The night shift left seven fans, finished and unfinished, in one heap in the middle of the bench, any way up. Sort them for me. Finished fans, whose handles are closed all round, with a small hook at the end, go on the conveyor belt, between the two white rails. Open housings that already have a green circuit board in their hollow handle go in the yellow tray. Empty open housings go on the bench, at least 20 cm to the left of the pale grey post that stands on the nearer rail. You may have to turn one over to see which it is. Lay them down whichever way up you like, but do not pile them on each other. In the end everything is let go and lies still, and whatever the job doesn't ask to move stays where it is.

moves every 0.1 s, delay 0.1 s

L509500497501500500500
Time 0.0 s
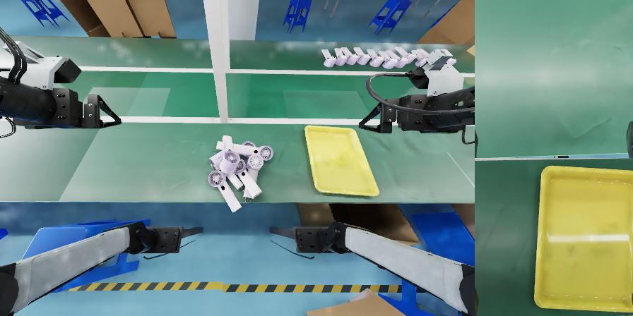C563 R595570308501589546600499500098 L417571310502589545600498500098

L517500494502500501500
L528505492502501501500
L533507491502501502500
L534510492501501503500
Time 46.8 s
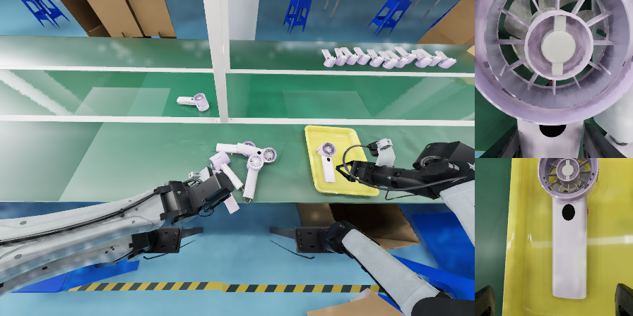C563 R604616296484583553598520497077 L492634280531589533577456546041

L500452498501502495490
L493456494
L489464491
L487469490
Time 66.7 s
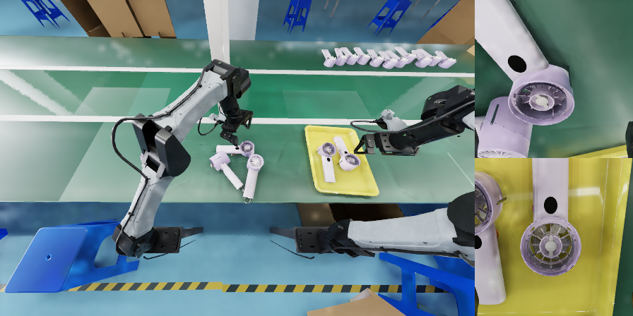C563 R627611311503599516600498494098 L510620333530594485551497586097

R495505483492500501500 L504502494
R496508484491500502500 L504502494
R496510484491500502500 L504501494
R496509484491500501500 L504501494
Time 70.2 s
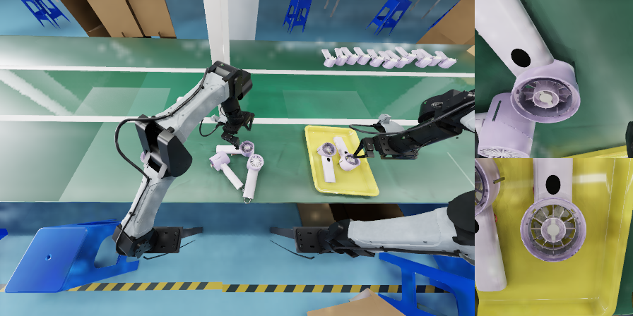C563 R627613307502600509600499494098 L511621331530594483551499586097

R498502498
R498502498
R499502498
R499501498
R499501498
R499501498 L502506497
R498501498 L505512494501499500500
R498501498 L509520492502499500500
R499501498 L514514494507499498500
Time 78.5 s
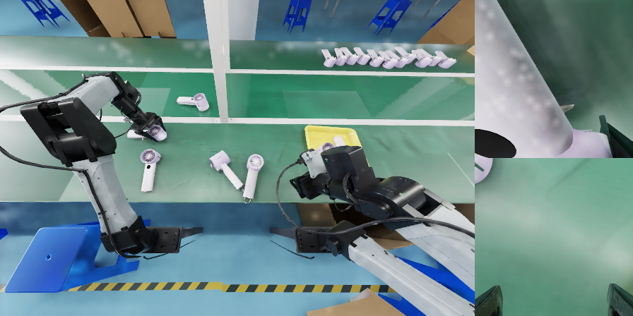C563 R559620288482588545591497542067 L413638345530595487542500591063

R460492507517498505500 L496506500
R459492508517498506500 L496503500501501501536
R459493509517498506500 L496503499500501501536
R457492508517497507500 L496503499500501500530
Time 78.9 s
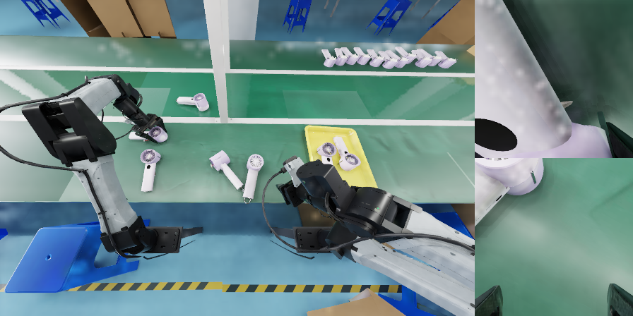C563 R546622285478583551586492551067 L413639345530595486543500591081

R455489508518496508500 L496503499
R453487508518496509500 L494497501501501501500
R452486508519496510500 L492491504502500501500
R450486508518496510500 L490478505
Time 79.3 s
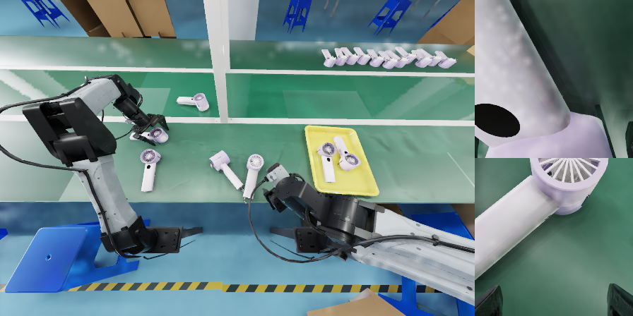C563 R534625284472577557580486558067 L413639345529595487543499590097

R450485507517496511500 L489470502
R451482508515497511500 L491463493503500502500
R452478508514498512500 L494460484504501502500
R459475509512500513500 L496464481504501502500
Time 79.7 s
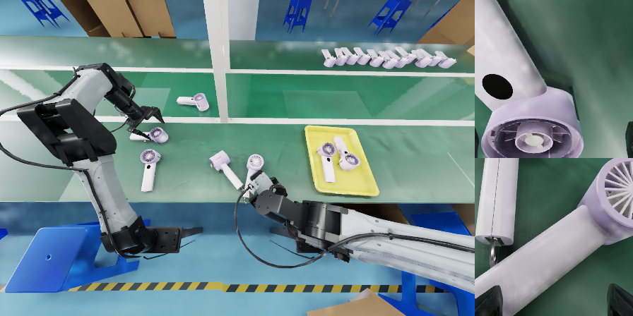C563 R523627283468572561575480563067 L410632349528596492542495590097

R455472510511500513500 L497456477505501502500
R452473509510500513500 L498454472504501502500
R460475508508501512500 L498465474
R466479509507501511500 L500474472499501501500
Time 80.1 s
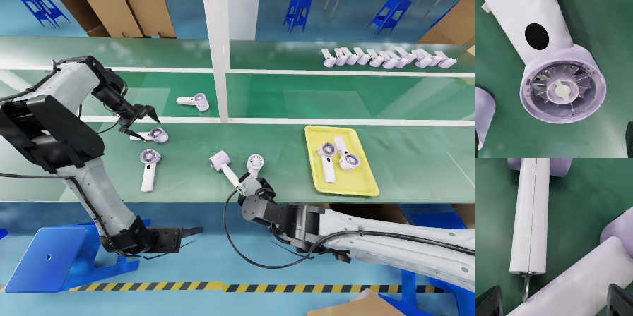C563 R512628283464567565574478564067 L411622342528596493542494590097

R471480510506502511500 L501482470497501500500
R472482510506502510500 L502486469496501500500
R478483508505501509500 L501485472
R484482506505501508500 L500485477
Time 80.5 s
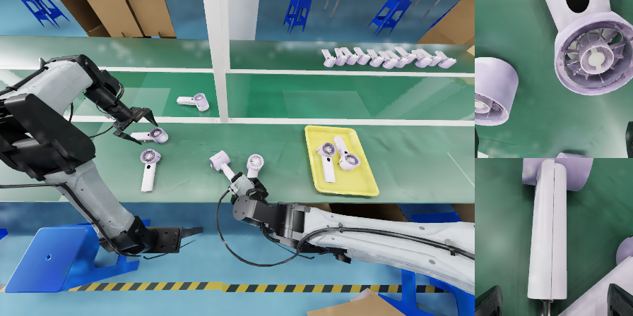C563 R507629284463566566574478564067 L412620334530595488543498590097

R487482505504501508500 L500486480502500502500
R489483505504501507500 L498488485504500502500
R490485504504501506500 L497490489505500503500
R490485504504501506500 L496490493505500503500
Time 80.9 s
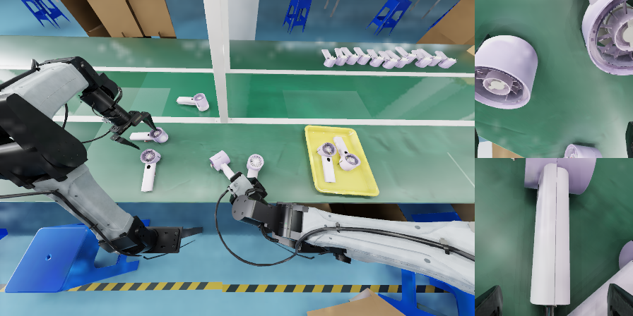C563 R507629284462565566574478564067 L413618328531594485543500590097

R490485504504501506500 L496493497504501502500
R490485504504501506500 L495496499503501502500
R490485504504501506500 L495499499502501502500
R491486504503501506500 L495500499
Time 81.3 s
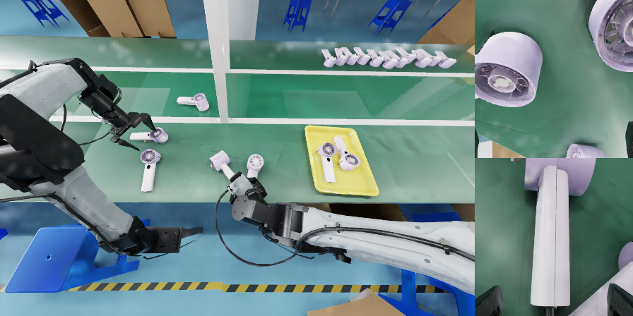C563 R506628284462564567574478563067 L414618327530594485543500590097

R492488504503501505500 L495499499
R494490503502501504500 L496499499
R495492502 L496499498
R496493501 L496499498
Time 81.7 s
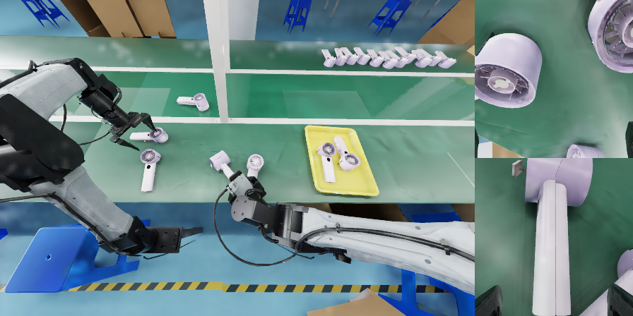C563 R505627285461562568576479562067 L413618327530594486543500590097

R496494501 L496499498
R496494501 L496499498
R496494501 L496499498
R496494501 L496498498
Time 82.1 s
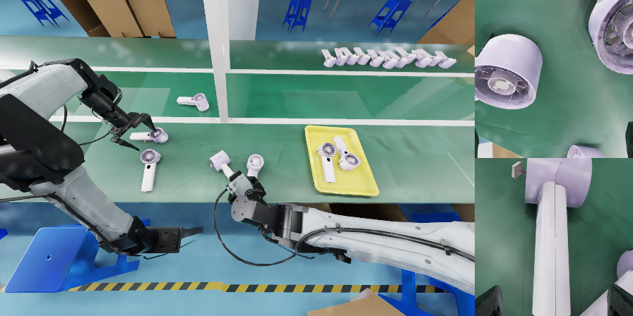C563 R505626285461561569576479562067 L413619327530594485543500590097

R496494501 L497496500
R496494501 L498495500
R497495501 L499495500
R498497500 L499495500
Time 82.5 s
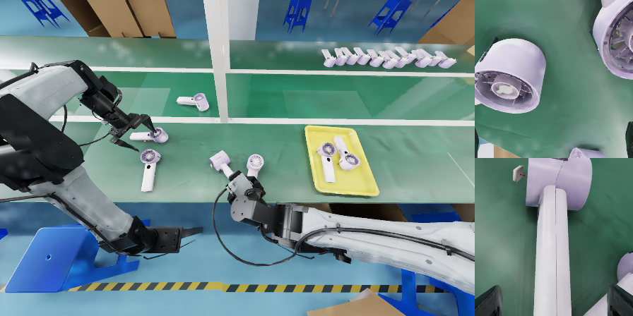C563 R505626285460561569576479562067 L413620326529594485543501590097

L500495500
L500494500
L500494500
L500494500
L500494500
R495503506 L500494500
R490508513499500500500 L500494500
R485516520 L500495500
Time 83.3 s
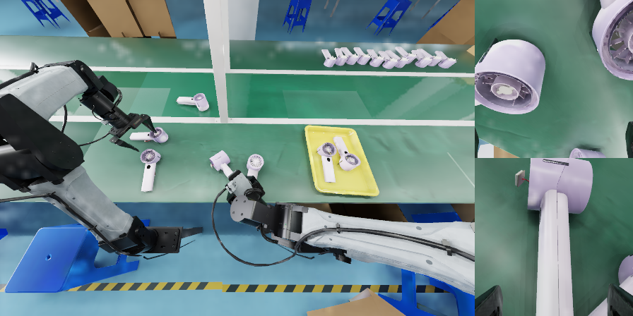C563 R503625286460560569576480562067 L412620326529594485543501590097

R484522524 L500495500
R485523522498498498500 L500497500
R484520519499496499500
R485515515499496500500
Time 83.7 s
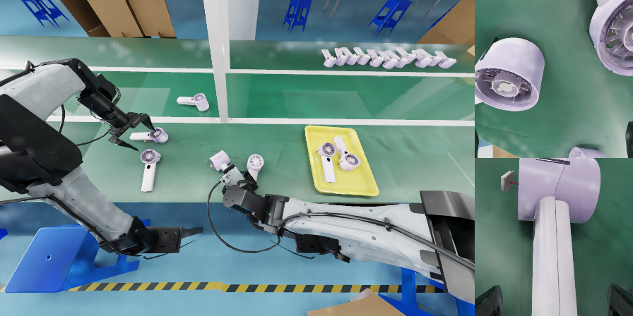C563 R500631293463561570577479560067 L412619327529595487543500590097

R487513513499496500500
R490512510499497500500
R493511508499497500500
R496509504499497500500
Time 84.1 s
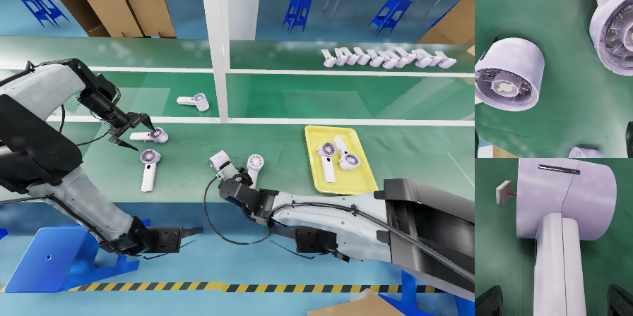C563 R496634297462560570577480560067 L412619327529595487543500590097

R498508502498497499500
R499506501498497499460
R500507501498497498460
R501508501498498498460
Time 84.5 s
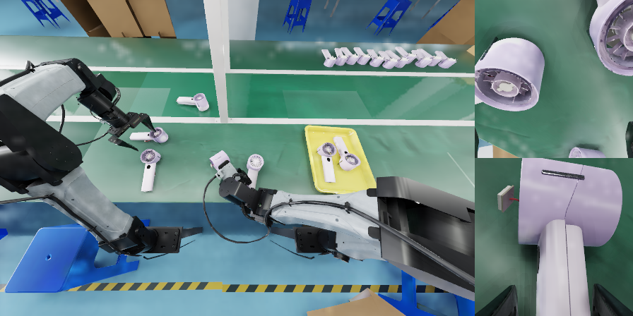C563 R495634298461560570577480561039 L412619327529595487543500590097

R501508500498498498470
R500508500498498498471
R500508500498498498471
R500508500498497498490
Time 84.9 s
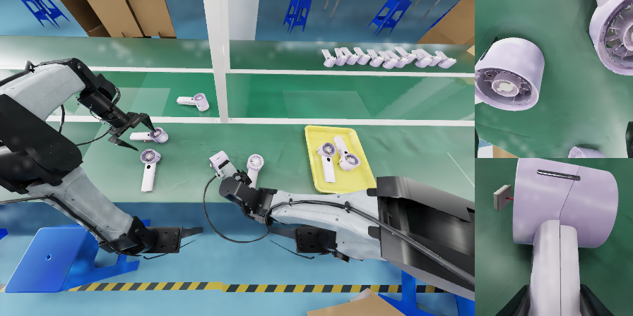C563 R495634298461560570577480561030 L412618327529595487543500590097

R500503500498497499490
R499497500498498499490
R498488501499498500490
R497479502499498501490
R499468505500498502490
R499459508500498503490
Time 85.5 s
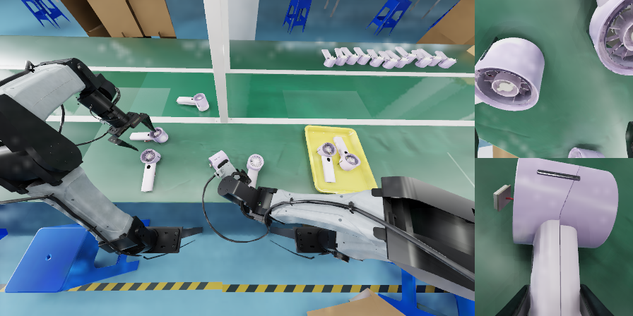C563 R495633298461561569577479561030 L412618327529595487543500590097

R502461513500498503490
R505467515
R507486509499497498490
R506499503498497497490
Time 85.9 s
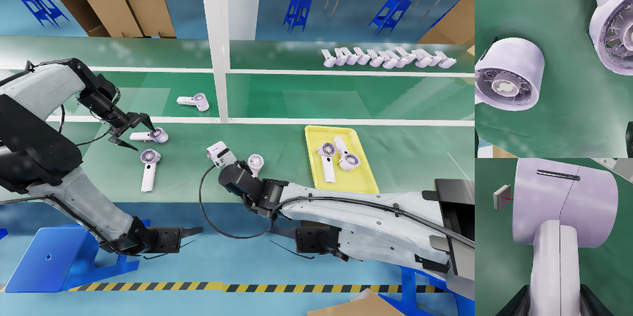C563 R494622302459558570578482560030 L412618327529595487543500590097

R504505498498496497490
R503506497498497497490
R503508498498497497490
R504508498498498497490
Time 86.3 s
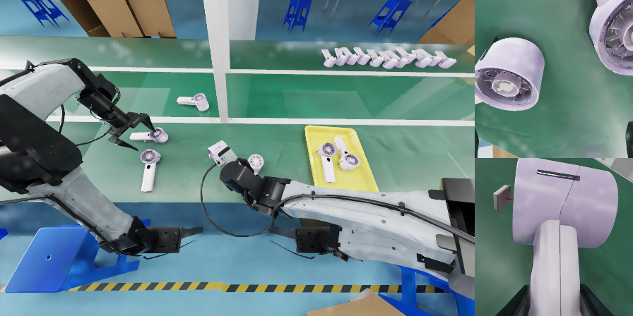C563 R496622303460560569577481561030 L412618327529595487543500590097

R503507499498498498490
R503507499498498498490
R502506499499498498490
R502506499499498498490
R502506499499498498490
R502506499
R502506499
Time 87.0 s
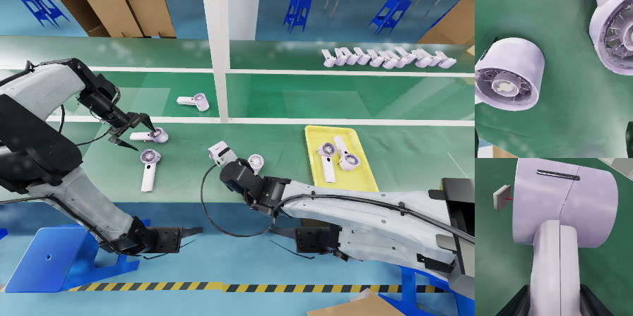C563 R496622303460560569577480561030 L412618327529595487543500590097

R502506499
R503506499
R503506499
R503505500
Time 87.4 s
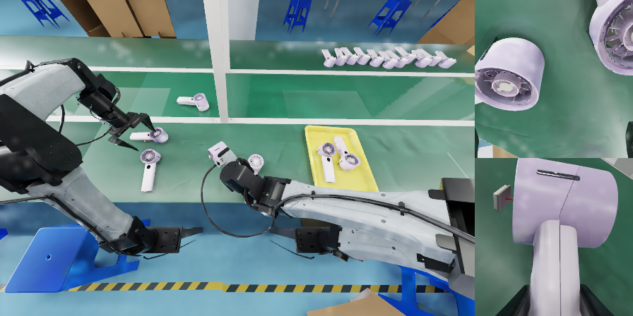C563 R496622302460561568576480562030 L412618327529595487543500590097

R502504500
R502503500
R502503500
R502503500
R502503500
R502503500
R502503500
R502503500
R501502500
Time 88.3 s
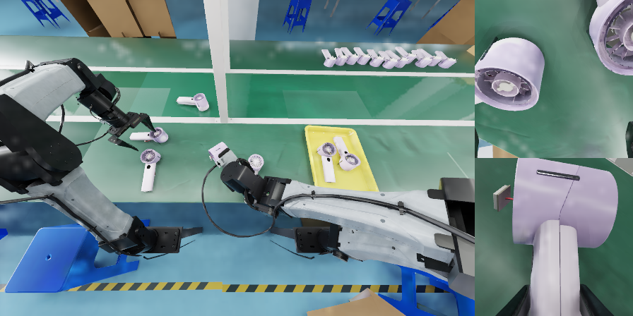C563 R496623302460561568575480563030 L412618327529595487543500590097

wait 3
R500491501500500501490
R500481502501500502490
R511466512501500503490
R520449522503499505490
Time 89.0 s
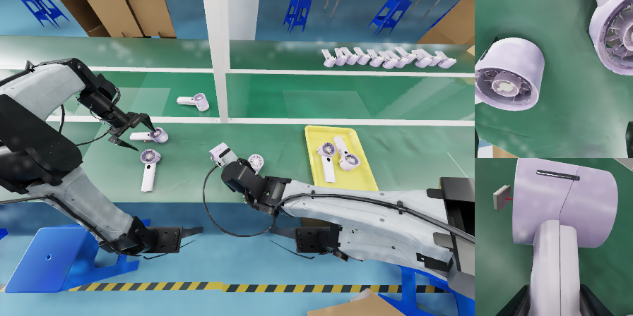C563 R498624302461563567575479563030 L412618327529595487543500590097

R527446531504499507490
R526454532505497506490
R523470527503495503490
R520483525502493501490
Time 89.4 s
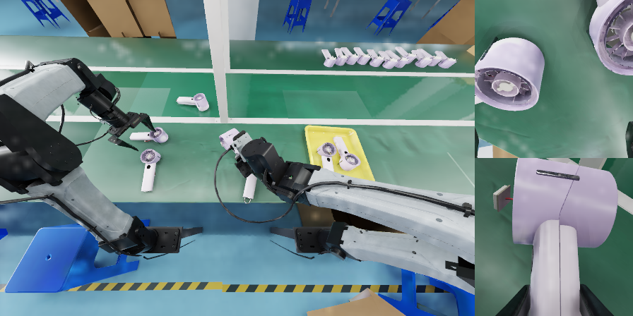C563 R509613313461560570578481560030 L412618327529595487543500590097

R519487527502493501490
R517486528502493502490
R514487531503492503490
R511487535504492504490
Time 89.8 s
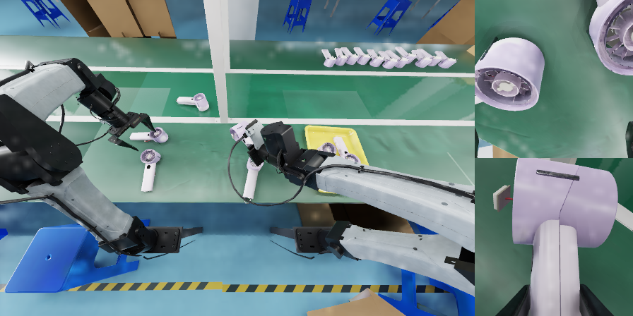C563 R519613323462562569577480561030 L412618327529595487543500590097

R507487537504492504490
R504485540505492504490
R503482542507492505490
R503482543507492505490
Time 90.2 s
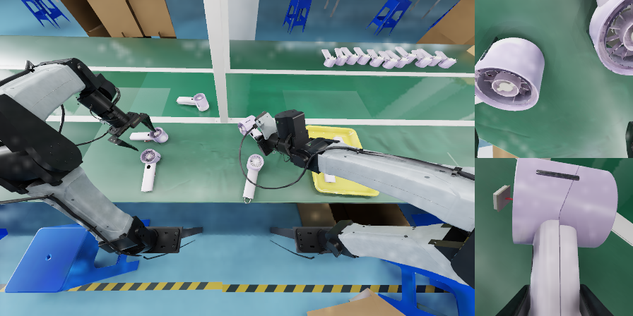C563 R527616334461564566576481563030 L412618327529595487543500590097

R503484544507492505490
R502486544507492505490
R501486544507492505490
R500487544507492505490
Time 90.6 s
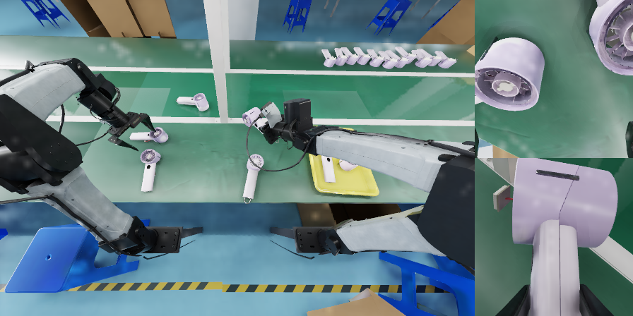C563 R532618347458562566575482564030 L412618327529595487543500590097

R499488546507492505490
R498488545507492504490
R497490546506493504490
R497491545506493504490
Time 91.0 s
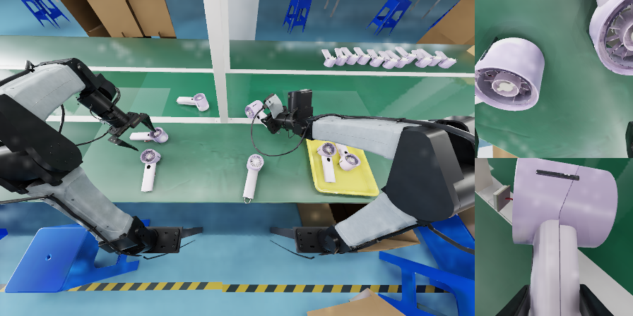C563 R536620361455560566573482566030 L412618327529595487543500590097

R497493544505493504490
R496496543504493503490
R495499543503494503490
R494500541503494503490
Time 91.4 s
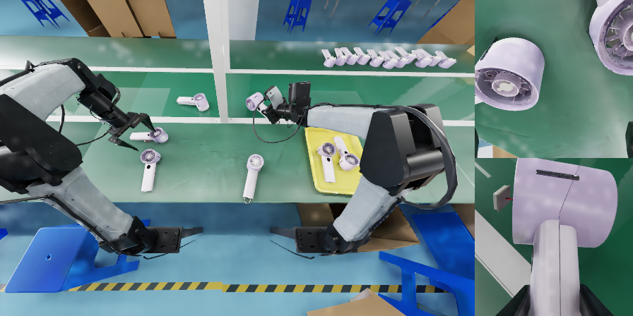C563 R538621376452557567572481567030 L412618327529595487543500590097

R493502540502494503490
R493504540501494503490
R492504540501495502490
R491505537501495502490
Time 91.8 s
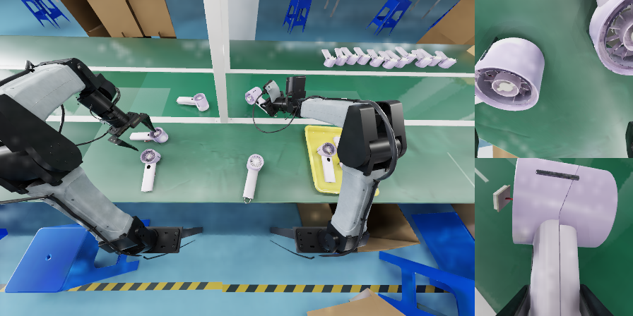C563 R538625390450555567570480569030 L412618327529595487543500590097

R490506534500496502490
R489507530500496502490
R489509527499496502490
R490510521499497502490
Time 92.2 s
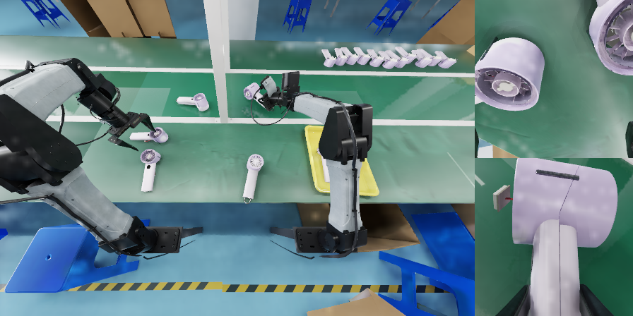C563 R536629403449554567569480569030 L412618327529595487543500590097

R491511517498497501490
R493512508498497501490
R494512503498497501490
R494510499499497502490
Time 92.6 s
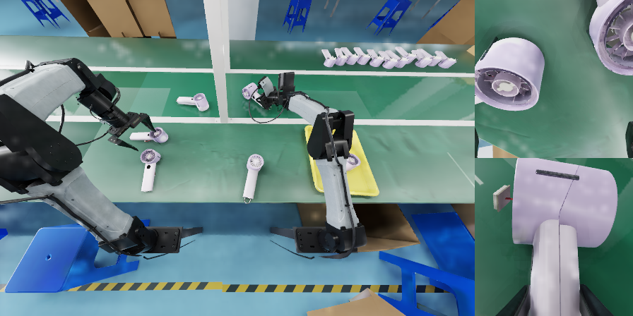C563 R535633408449555566569480570030 L412618327529595487543500590097

R495510499499497502490
R495513498498497502490
R495516497498497501490
R495515497498498501490
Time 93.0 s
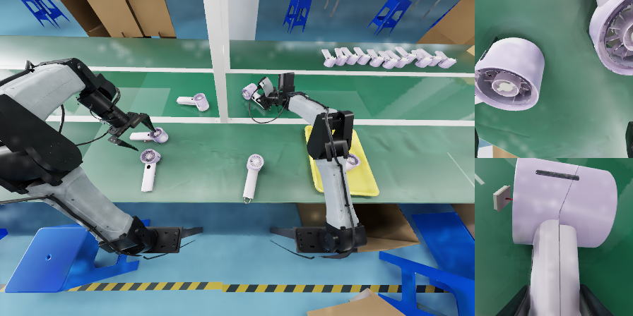C563 R535634408448554566569480570030 L412618327529595487543500590097

R495516497498498501490
R495516497498498501536
R495516497498498501536
R495516497497498501531
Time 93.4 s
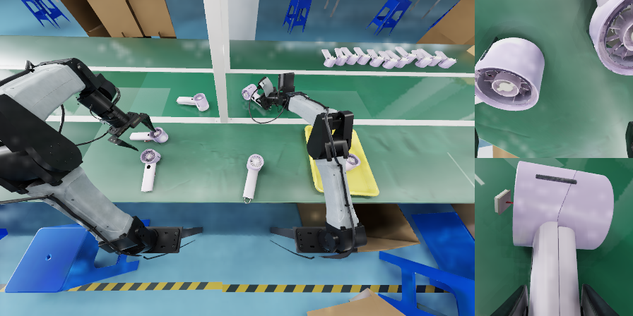C563 R535634409448554566569480570049 L412618327529595487543500590097

R495514496497498501500
R496510496497498501500
R496506497
R496506497
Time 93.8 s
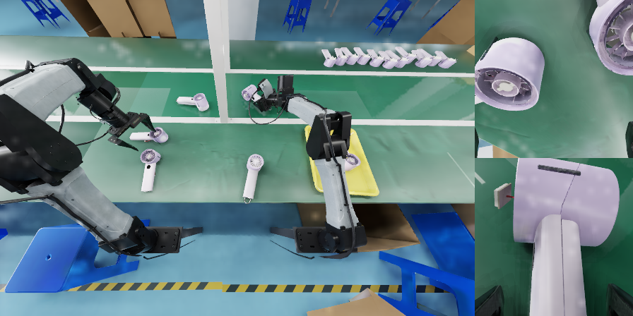C563 R535636408448555566569481570066 L412618327529595487543500590097

R499498493499498501500
R502490490
R506477484500498501500
R509459481
R508442474503500501511
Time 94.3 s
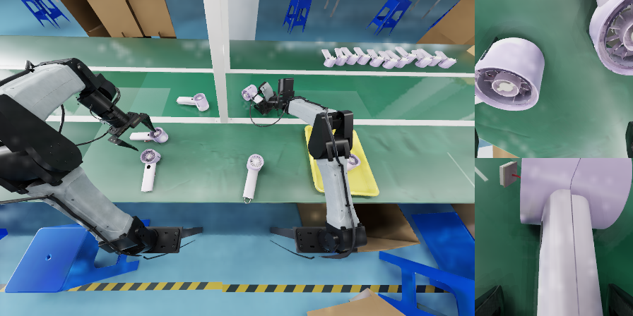C563 R536639405448556564568483571066 L412618327529595487543500590097

R504433470505501502511
R499434465506503502506
R495438466507505503500
R495449468506507503500
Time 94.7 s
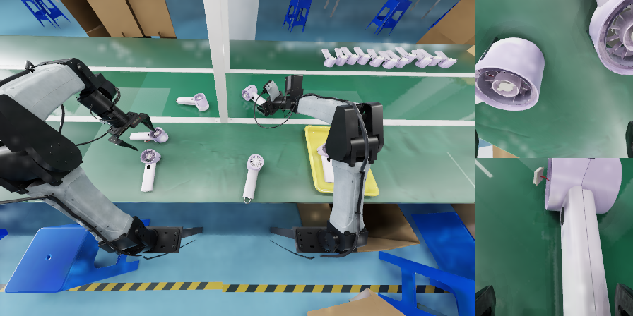C563 R539631395449558563569484571076 L412618327529595487543500590097

R491458466504509503500
R489462464503511504500
R490464465503513504500
R492463465504514504500
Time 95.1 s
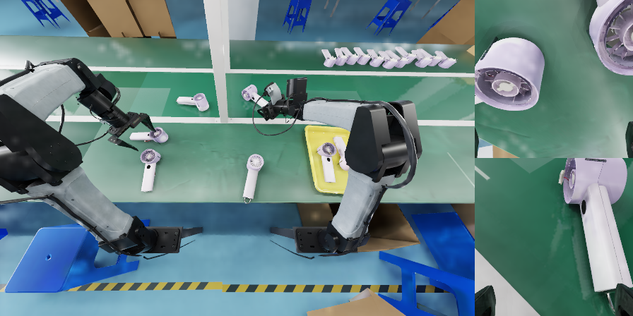C563 R537624380453559566574486565076 L412618327529595487543500590097

R493463465505515504500
R495465466504515504500
R494467466504516505500
R494469465503517505500
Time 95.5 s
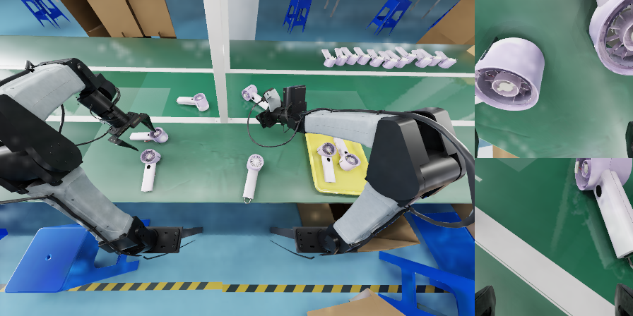C563 R534620367460559570581487557076 L412618327529595487543500590097

R495473465503517505500
R496475463502517505500
R497476463502517505500
R499478464502517505500
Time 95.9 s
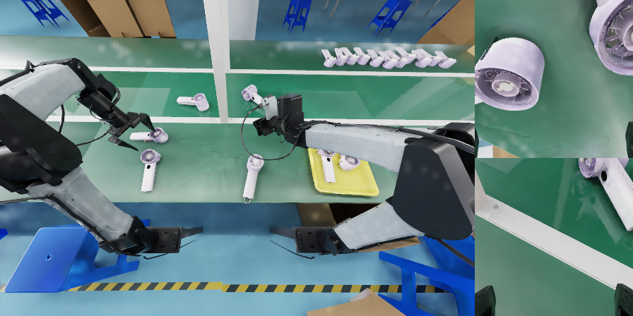C563 R531618355467559573587489548076 L412618327529595487543500590097

R498480462502518505500
R499483460501518504500
R501486460500518504500
R502488459499518504500
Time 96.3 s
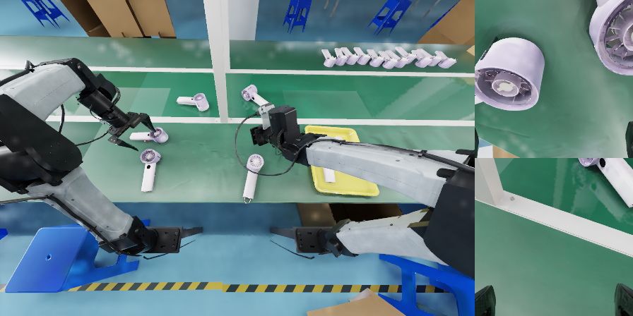C563 R527615341475558577593492536076 L412618327529595487543500590097

R504490459499519504500
R504491459499519503500
R505493458498520503500
R506493457498520503500
